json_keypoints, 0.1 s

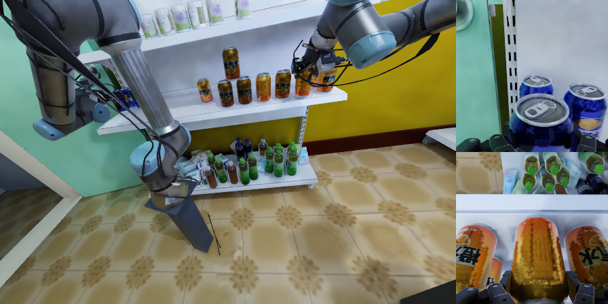R 494 10 808, 67 22 -71, -32 95 0, 67. L 332 977 813, 89 31 -33, 33 -95 0, 67. Camera -261 41 997, 70 37 -61, 34 -92 -17
{"right": {"points": [413.9, -16.7, 892.8, 507.7, -31.2, 807.7, 480.4, 51.0, 807.5]}, "left": {"points": [224.9, 939.7, 852.6, 346.2, 935.6, 813.2, 318.0, 1017.7, 813.3]}}

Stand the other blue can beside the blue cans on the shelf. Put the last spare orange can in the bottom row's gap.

{"right": {"points": [423.9, -13.0, 891.3, 511.5, -8.2, 806.3, 497.0, 35.5, 806.3]}, "left": {"points": [233.5, 942.6, 849.7, 348.1, 958.0, 810.2, 333.0, 1001.5, 810.3]}}
